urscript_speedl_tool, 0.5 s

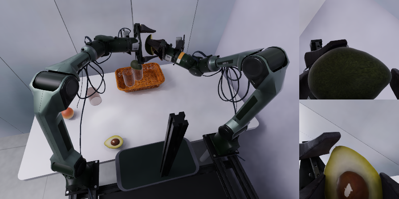R 10 393 616, -85 -9 53, 22 84 49, 62. L 15 383 613, 88 23 40, -9 -76 64, 99. Camera 727, 0 79 62, 100 0 0

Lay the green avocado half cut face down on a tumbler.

speedl(in_tool([0.000, 0.000, 0.000, 0.00, 0.00, 0.00]), a=5) # right
rq_move(112) # right
speedl(in_tool([-0.002, -0.001, 0.000, 0.00, 0.00, 0.01]), a=5) # left
rq_move(39) # left
